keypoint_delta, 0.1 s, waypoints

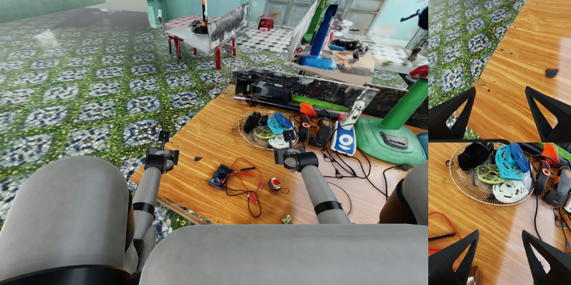R 334 615 522, 12 68 72, 98 -18 0, 77. L -232 618 522, -15 66 74, 98 21 1, 89. Base. Camera 739, 0 72 70, 100 0 0

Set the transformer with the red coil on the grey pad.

R492473490488533440464549463 L500499500500501501500501500 B499500500
